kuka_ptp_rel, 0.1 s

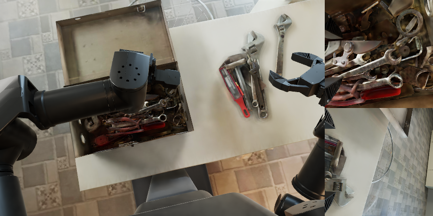R joints 15 -15 -42 -132 11 53 75, 373 -429 194, 75 34 -57, 40 -92 -2, 94. L joints -81 18 -102 -101 -2 69 -85, 374 49 93, -19 17 -97, -94 26 23, 67. Camera 227 -16 772, 14 -3 -99, -21 -98 0

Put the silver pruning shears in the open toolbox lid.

L: PTP_REL {A1 0.92, A2 -0.06, A3 -0.11, A4 0.95, A5 -0.21, A6 -0.79, A7 0.80}
L: GRIP(65.8)
